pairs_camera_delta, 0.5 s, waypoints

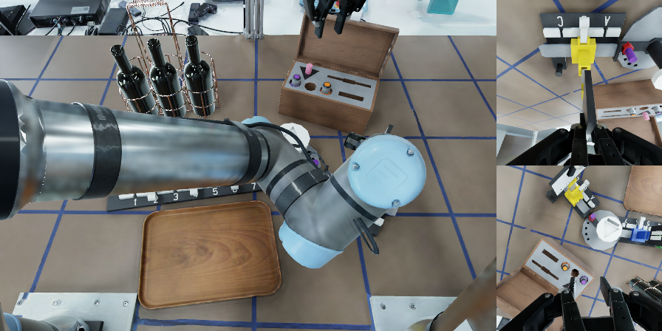R 163 -275 616, 1 54 84, -95 27 -16, 40. L 262 -31 610, 37 -13 92, -86 -43 28, 9. Camera 702, -1 -54 -84

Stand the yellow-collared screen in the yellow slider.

R: position x=+0 y=+0 z=+0 rotation rx=+0.0 ry=+0.0 rz=+0.0 grip=-1 | L: position x=-1 y=+18 z=+26 rotation rx=+0.0 ry=-0.1 rz=+0.1 grip=-9
